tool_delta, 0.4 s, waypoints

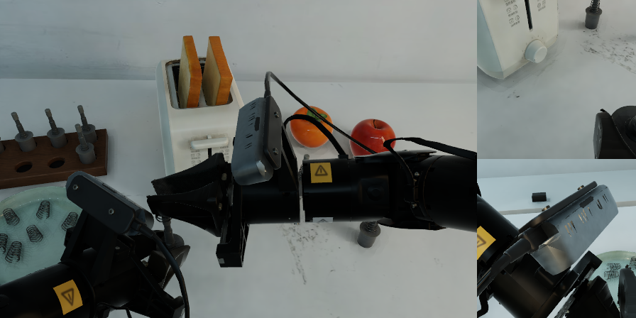R -64 286 256, -98 17 9, 9 0 100, 14. L -69 372 255, 50 50 70, 81 0 -58, 25. Camera 507, 1 68 73, 100 -2 0

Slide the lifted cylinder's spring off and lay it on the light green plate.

R498518529495503554496 L484366514536494478475
